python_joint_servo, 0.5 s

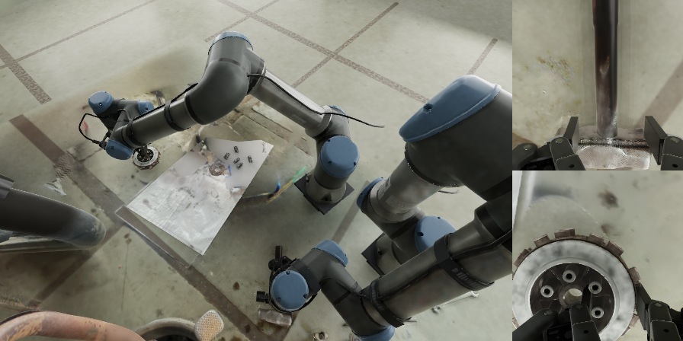R joints -131 -143 -67 -60 90 -74, 496 -778 54, -1 1 -100, 54 -84 -1, 39. L joints -92 -104 -138 -28 90 131, 384 24 62, 0 0 -100, -73 68 0, 60. Camera 472 21 941, -32 -41 -86, -79 61 0
right.servo_j([-2.289, -2.492, -1.176, -1.051, 1.575, -1.300])
right.gripper.move(0.039)
left.servo_j([-1.598, -1.817, -2.407, -0.488, 1.569, 2.280])
left.gripper.move(0.060)

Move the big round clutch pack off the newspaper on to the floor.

right.servo_j([-2.294, -2.542, -1.154, -1.023, 1.573, -1.322])
right.gripper.move(0.000)
